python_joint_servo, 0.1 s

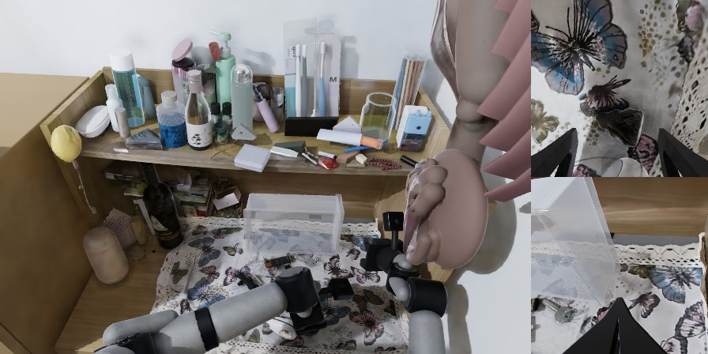R joints 5 9 10 -117 8 50 -22, 586 -211 131, 84 29 -46, 23 -96 -18, 0. L joints -29 11 -58 -99 -15 75 -48, 415 -70 46, 7 -25 -97, -96 -28 1, 58. Camera 29 19 803, 76 4 -65, 7 -100 2
right.servo_j([0.096, 0.153, 0.173, -2.041, 0.140, 0.867, -0.392])
right.gripper.move(0.000)
left.servo_j([-0.505, 0.188, -1.015, -1.731, -0.255, 1.310, -0.831])
left.gripper.move(0.058)

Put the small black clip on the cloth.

left.servo_j([-0.491, 0.177, -1.014, -1.701, -0.266, 1.279, -0.822])
